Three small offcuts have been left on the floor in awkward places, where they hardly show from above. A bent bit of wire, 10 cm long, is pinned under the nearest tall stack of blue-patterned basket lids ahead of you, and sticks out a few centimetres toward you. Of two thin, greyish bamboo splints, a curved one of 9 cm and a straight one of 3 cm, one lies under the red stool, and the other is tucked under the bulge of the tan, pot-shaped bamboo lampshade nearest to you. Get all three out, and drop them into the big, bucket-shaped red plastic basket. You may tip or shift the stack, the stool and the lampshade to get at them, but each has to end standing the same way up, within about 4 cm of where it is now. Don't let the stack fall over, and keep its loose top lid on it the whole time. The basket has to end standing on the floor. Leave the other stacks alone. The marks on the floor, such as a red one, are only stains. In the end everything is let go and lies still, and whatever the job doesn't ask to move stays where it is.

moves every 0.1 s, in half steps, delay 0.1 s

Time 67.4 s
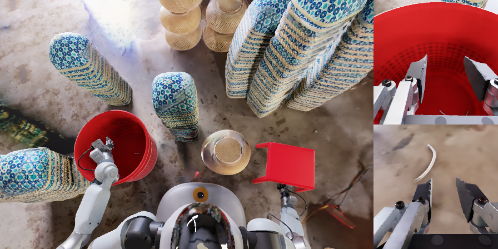C572 R651868265520554582597500476028e604748176 L363762312453565561580502560043e370708175

R504502509
hold
hold
hold
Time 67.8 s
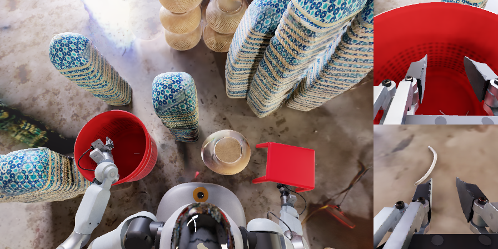C572 R651868267520554582597500476028e602750177 L363762312453565561580502560043e370708175

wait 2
R498502506502502499500
R497504510502506499500
R497504510502506499500
R495502511502506499500
R496502514502506499500
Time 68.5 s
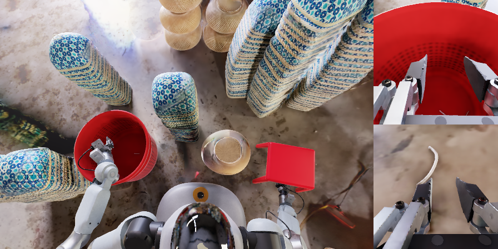C572 R651869268525552582596499472028e600751177 L363762312453565561580502560043e370708175

R495502513502504501500
R496502515502506501500
R496504514502508501500e479514501
R492504514e479514501
